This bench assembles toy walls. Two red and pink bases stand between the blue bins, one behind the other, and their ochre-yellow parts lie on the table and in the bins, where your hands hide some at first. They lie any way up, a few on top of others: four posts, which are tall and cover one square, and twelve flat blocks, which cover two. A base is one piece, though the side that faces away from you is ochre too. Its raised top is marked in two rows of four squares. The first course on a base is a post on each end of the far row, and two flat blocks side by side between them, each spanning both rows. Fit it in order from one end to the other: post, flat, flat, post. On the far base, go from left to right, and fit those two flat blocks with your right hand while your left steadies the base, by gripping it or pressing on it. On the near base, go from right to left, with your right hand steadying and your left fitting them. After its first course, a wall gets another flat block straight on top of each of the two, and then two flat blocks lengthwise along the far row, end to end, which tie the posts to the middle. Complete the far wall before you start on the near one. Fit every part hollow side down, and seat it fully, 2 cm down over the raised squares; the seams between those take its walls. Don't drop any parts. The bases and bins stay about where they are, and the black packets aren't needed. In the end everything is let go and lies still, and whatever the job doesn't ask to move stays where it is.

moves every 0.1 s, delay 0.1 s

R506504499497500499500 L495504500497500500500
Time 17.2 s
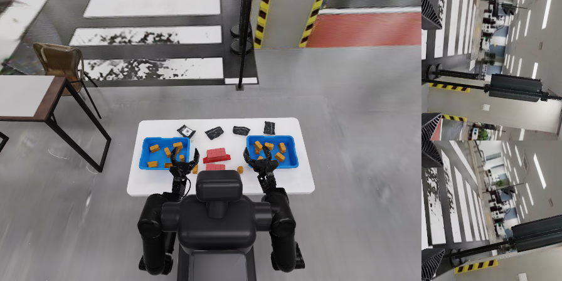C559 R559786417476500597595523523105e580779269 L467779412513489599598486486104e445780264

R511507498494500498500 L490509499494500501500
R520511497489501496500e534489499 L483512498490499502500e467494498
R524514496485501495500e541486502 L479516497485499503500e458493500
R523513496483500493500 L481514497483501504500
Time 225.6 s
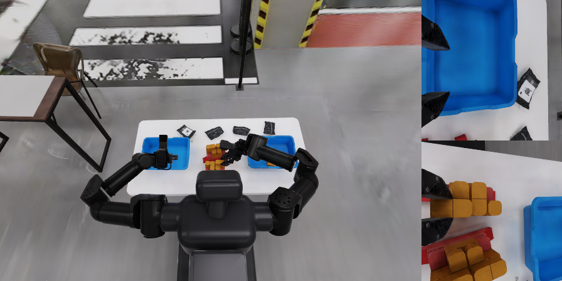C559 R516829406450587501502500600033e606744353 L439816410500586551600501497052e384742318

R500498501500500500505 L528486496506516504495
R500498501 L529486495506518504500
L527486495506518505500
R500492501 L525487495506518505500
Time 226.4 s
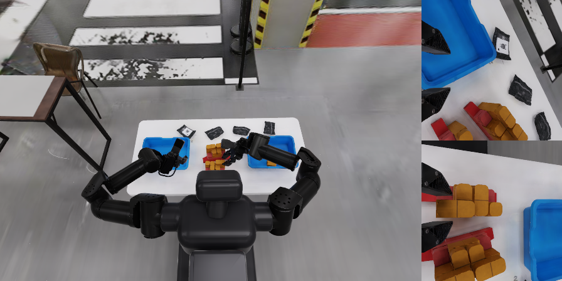C559 R522825407452587501498498600037e609741352 L458806408517578561586519452047e385741321

R524502503503493496540 L512494496503511503500
R530505504505488494540 L514493498505514504500
R528506504504491495533 L513494496503511503500
R527506504504490495515 L514493496504512503500
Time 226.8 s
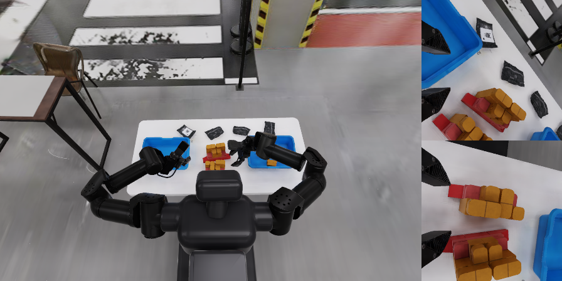C559 R533826409457590500486493599075e613737350 L462804407522576561576526440047e384739322

R530507503505486493506 L517492496505517504500
R535508505506486491500 L519492494505519505500
R532508504506485492500 L518491495506518506500
R530508504506485492500 L519491494506518505500
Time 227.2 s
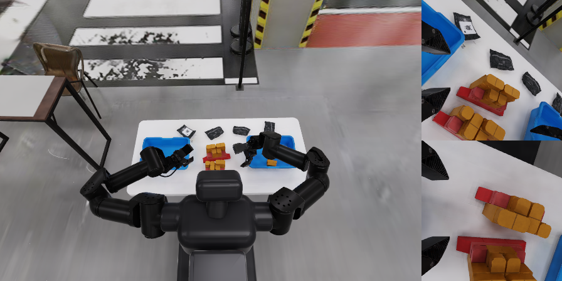C559 R543829410466594500467488594080e615735349 L468800406532573561560535428047e384738323

R531508504506485492500 L519491494505518505500
R529507503506485492500e504500496 L518491494505518505500
R529507504506485492500e504501496 L519491495506518505500
R527507503505485493500 L518492494506518505500
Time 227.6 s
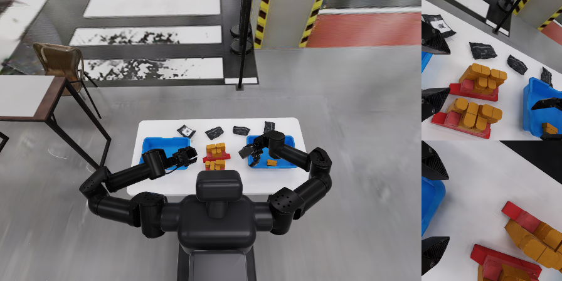C559 R556832412478598502442485580080e617734348 L477796405543570557533547418047e383735324

R528506504506485492500 L519492494505518505500
R529506504506485492500 L519492494505518505500
R528506504506485492500 L519491495505519505500
R530507504506485492500 L519492495505518505500
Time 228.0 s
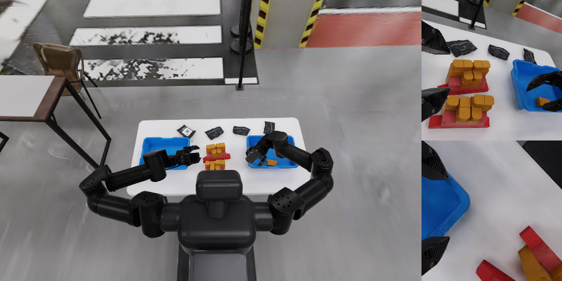C559 R566835413487599507426486566080e618733347 L484792403551569551510554416047e383733325

R529507504506485492500 L518492497506517505500
R531507504506485492500 L520491496506518505500
R531506504506485493500 L520491496506518506500
R534507504506486493500 L521490497506518506500e507505512
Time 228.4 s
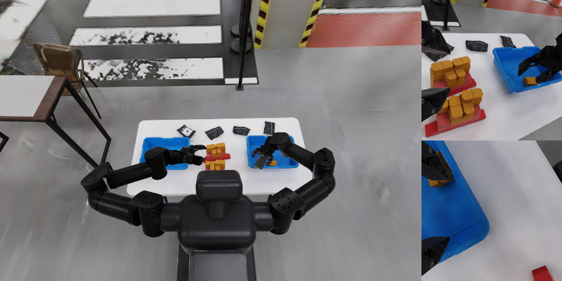C559 R578838415496599514412490546080e619731346 L492788402558569543484561422047e385732328

R534508504505486492500 L521490497505517505500e508505513
R522505502503492495500 L513493499503509502500
R517504503502494497500 L510493500503507502500
R518505504503493497500 L512495498502508503500
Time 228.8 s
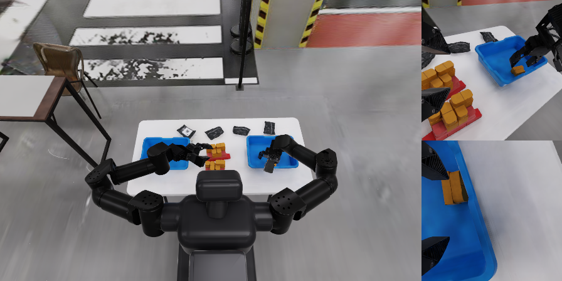C559 R590841417502598521404495529080e621730345 L500785400562571535465564432047e387733333

R519506503502494497500e502504496 L512494499502507502500
R515504501502496498500 L509495499502506501500
R511503502502497498500 L507497499502505502500
R507502501 L504498500501503501500
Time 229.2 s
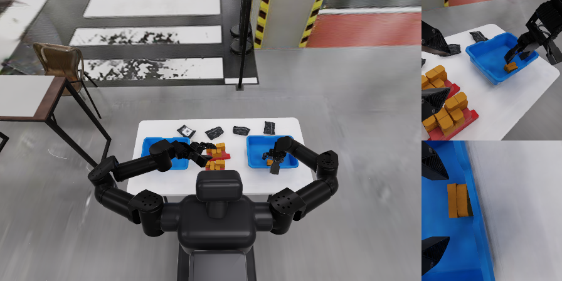C559 R596843418504597524402499522080e622730344 L504782400563571531458565437047e389734336

R503503501 L504498499500502501500
R504505501500498500500 L504498500501502501500
R504506501 L506497499501503501500
R504507501500499499500 L506498499501503501500
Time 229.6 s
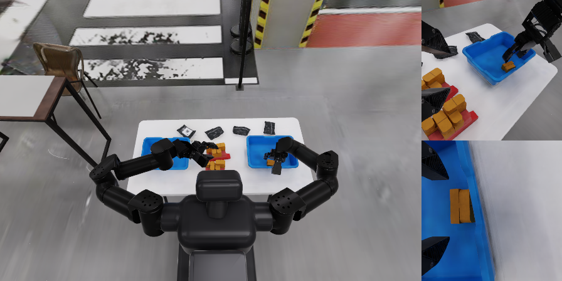C559 R599844419504597525402499520080e621731344 L506781399563571530455565439047e390734338

R504507501 L506498499501503501500
R501505500 L503499499
hold
hold
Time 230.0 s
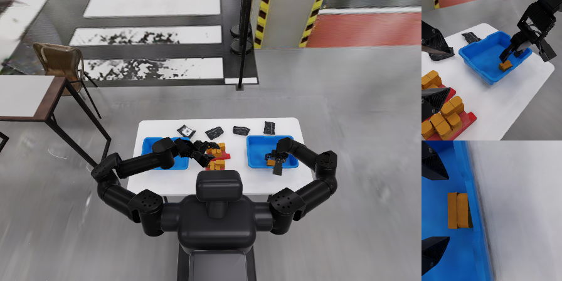C559 R600846419505597525402500519080e620732345 L508780399564572529452566441047e392734340

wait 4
R500508503 L504504501
R501516506 L507508503
R502523506 L514517506
R503526506 L520524509
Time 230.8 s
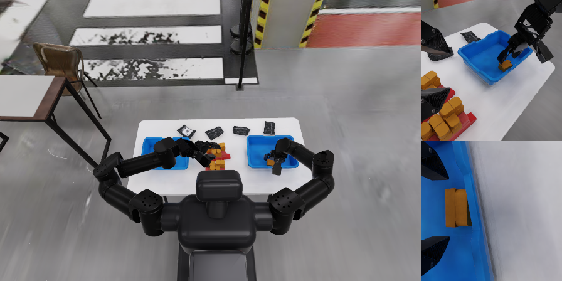C559 R600850421504597525402499519080e618734346 L510782400563572529452566442047e394735341

R503522504 L523529508
R503516503 L522528510
R502507502500500500460 L515522507
R501502500500499500460 L510515504
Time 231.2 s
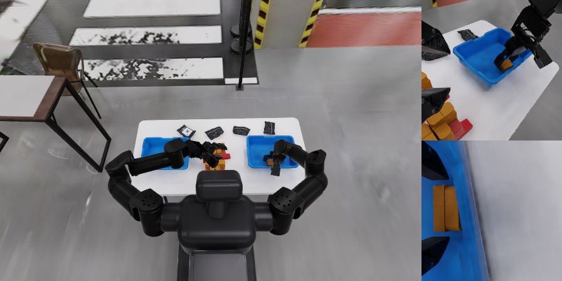C559 R600858423504597525402499519073e613738350 L519793404564572528452566442047e401741347

R501500500500500500460 L504507502
R501500499500500500460 L502503500
R501500499500500500460
R501500500500500500460
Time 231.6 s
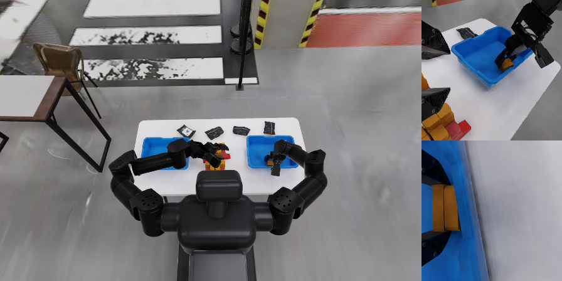C559 R600858423504597525402499518062e613738350 L521795405563572528452565442047e403742348

R501493500
R500486499
R497473500499501500490
R493464502498501501490
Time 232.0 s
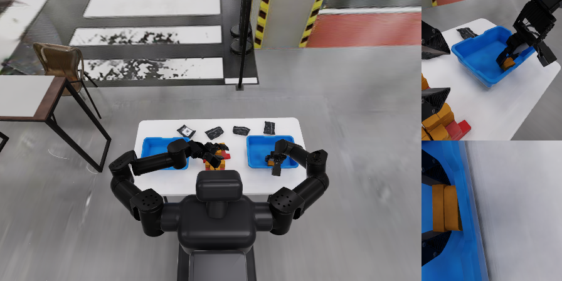C559 R601853421506597523402501519062e615735349 L521795405563572528452565442047e403742348

R493467505
R486472503497503503490
R476474498493505504490
R471470502493505504490
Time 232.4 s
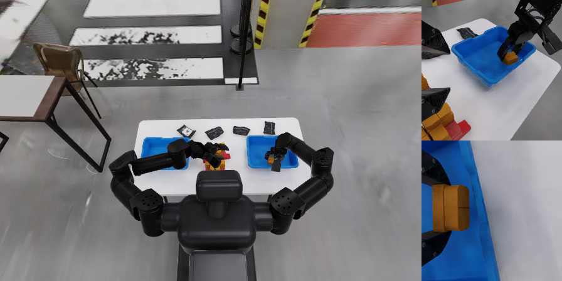C559 R597843420504598518403499523062e617731348 L521795405563572528452565441047e403742348

R482480503496503503490
R480485502495504503490
R472485497491506504490
R466483500491505505490
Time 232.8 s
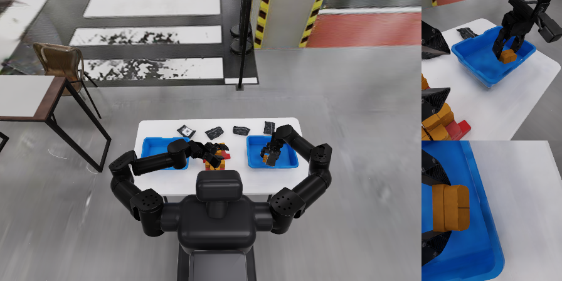C559 R588836419500600508405498530062e614730352 L521795405563572528452565441047e403742348

R469484500491506505490e484506512
R468484498490508505490e482508512
R471488498491507505490
R472488499491506505490
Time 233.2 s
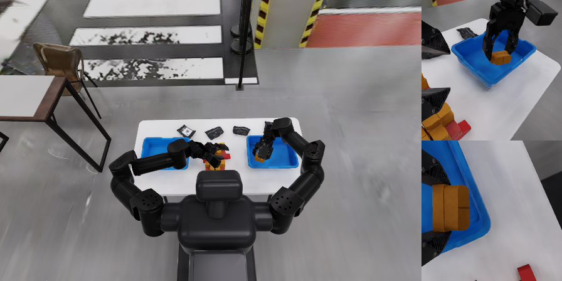C559 R573829417492599492409496540062e607732358 L521795405563572528452565441047e403742348

R469487497489507505490
R473488499491506504490
R474489499491506504490
R470487497489508505490
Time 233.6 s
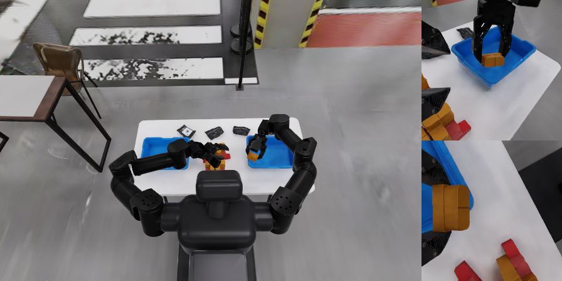C559 R562824415485596478413498549062e599733362 L521795405563572528452565441047e403742348

R471489498491507504490
R473489498492506504490
R469486496491506505490
R467486497491506505490
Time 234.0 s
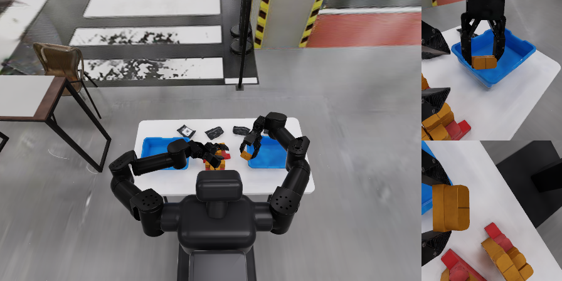C559 R552820414478592468418500557062e594735364 L521795405563572528452565441047e403742348

R469487497492506504490
R473489498493505503490
R477490498495503503490
R480492498496502502490
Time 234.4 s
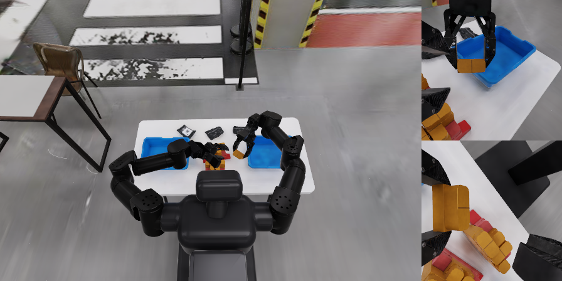C559 R539815412470586459422503563062e588736366 L521795405563572528452565441047e403742348

R485493498497502502490
R488495499
R491495500499501501490
R491495500498501501490
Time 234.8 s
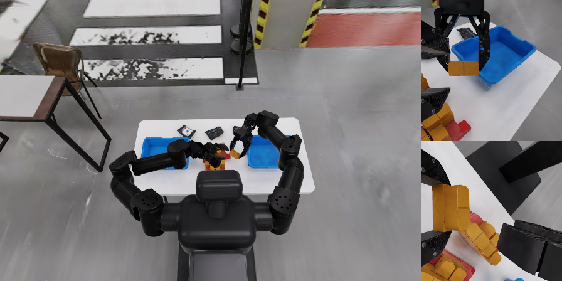C559 R536814411468585457424504565062e587736367 L521795405563572528452565441047e403742348

R490495499
R491496500499501501490
R492495500
R492495501499501501490e498493503
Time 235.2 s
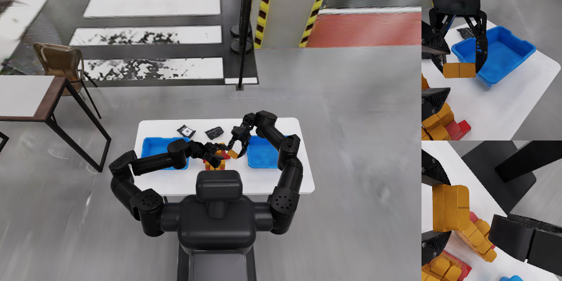C559 R532813411467583456425505565062e586736367 L521795405563572528452565441047e403742348

R493496501e498493503
hold
hold
R499498501
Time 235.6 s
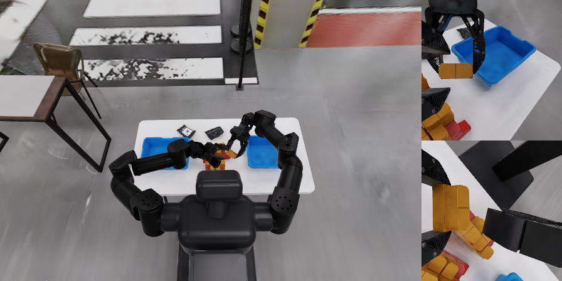C559 R531812411466583455425505566062e585735368 L521795405563572528452565441047e403742348

R499498501
hold
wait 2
L503503502
L506507503
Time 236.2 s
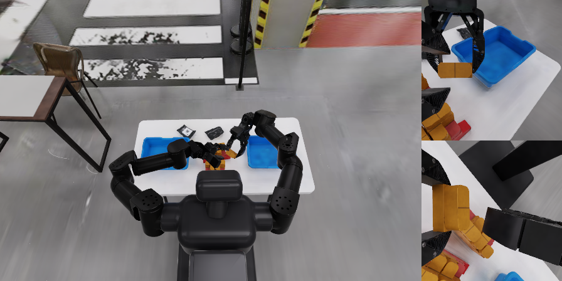C559 R531811411466583455425505566062e585734368 L521795405563572529452566442047e404743349

L510512504
L512514505
L511513504499500500500
L506509503
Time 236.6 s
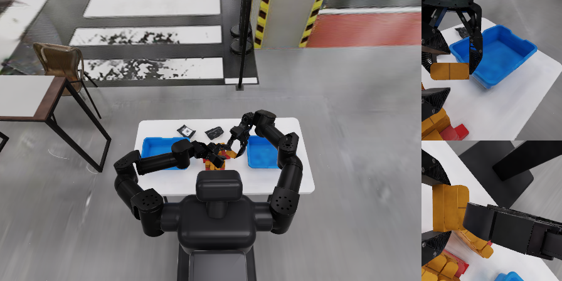C559 R531811411466583455425505566062e585734368 L525799407564572529452566441047e407744350

L505507502
L505506502
L505506502
L504506502
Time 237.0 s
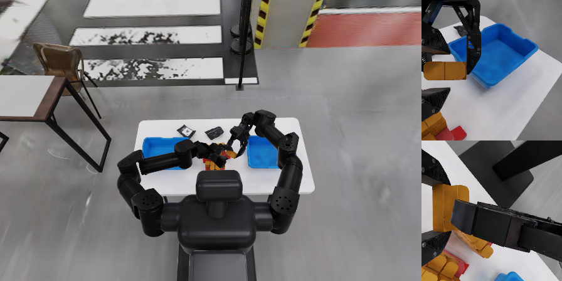C559 R531811411466583455425505566062e585734368 L527802408563572528452565441047e410746352

L505506502
L505506501
L504504501
L502502500500500500460
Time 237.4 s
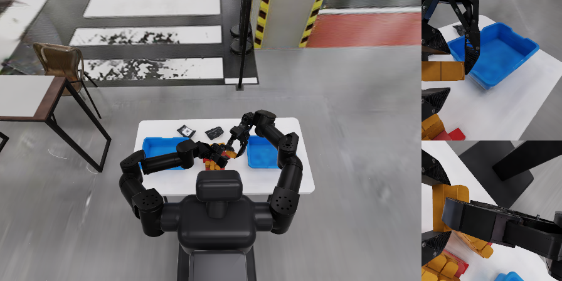C559 R531811411466583455425505566062e585734368 L529804409563572528452565441047e412747352

L500500500500500500460
L500500500500500500463
L500500500500500500476
L500500500500500500476
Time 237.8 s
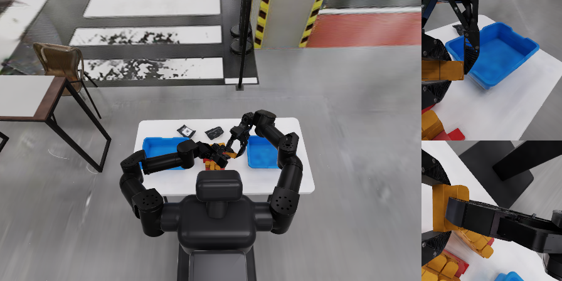C559 R531811411466583455425505566062e585734368 L529805409563572528452565441025e412747352

L500500500500500500476
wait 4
R500500500500500500515
R500500500500500500515
R500500500500500500513
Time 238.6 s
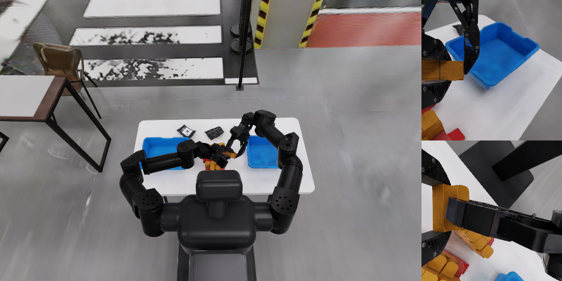C559 R531811411466583455425505566070e585734368 L529805409563572528452565441025e412747352

R501500500500500500506
hold
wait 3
R503494503
R505488506
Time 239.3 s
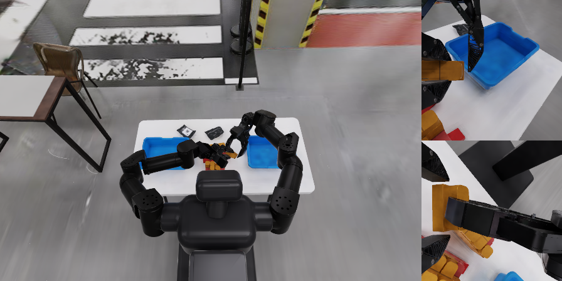C559 R531811411466583455424505565075e586734368 L529805409563572528452565441025e412747352

R511482511501504500500
R516478514501507500500
R519485510501513500484 L494502500498499500490
R516493505501517499484 L489504500496497501490
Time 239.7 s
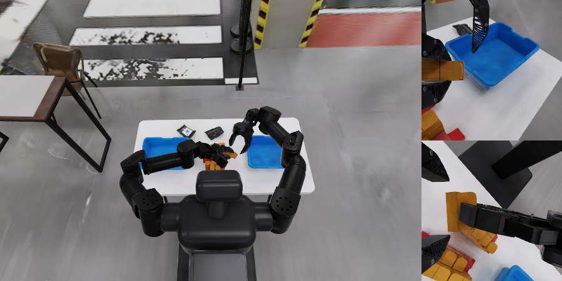C559 R536804416461583460432504573073e592730366 L529805408563572528453565440025e412747352

R515499500500519499487 L481506500492492504490
R511501498500519499495 L478506500490489505490
R512503497499519499500 L479505499489489505490
R511503496499518499500 L480506499488488505490
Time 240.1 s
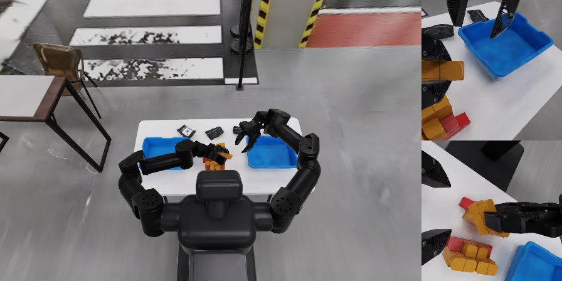C559 R541804416454584471453505588060e605727360 L521808409556579526457554428025e411747352

R510503497500518499500 L482504499488488505490
R509503497500519499500 L484503499488488506490
R509503497500519499500 L483503500488488506490
R509503497500519499500 L483502501488488505490
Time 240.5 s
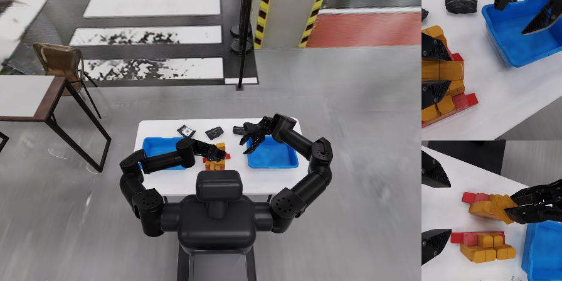C559 R546806416448584485480505598060e615724353 L513812407544588519467536412025e413747353

R508503497500519499500 L481504502488487505490
R508503497500518499500 L482504503488488506490
R508504496500518499500 L481505502488488506490
R508504497500519499500 L479506503489487506490
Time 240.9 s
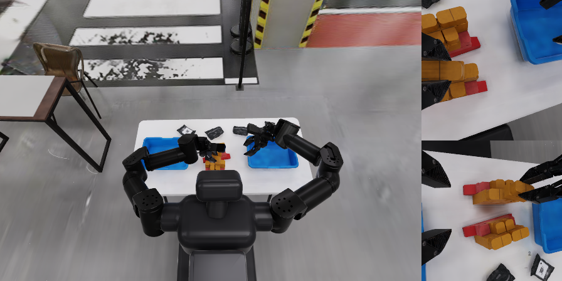C559 R550807416447585502511505599060e622723345 L504815407533594508484514402025e416746356

R508504497500519499500 L478508502489488505490
R508504497500519499500 L478510502490489505490
R508504497500519499500 L485510503494493503490
R508504497500519499500 L494510502
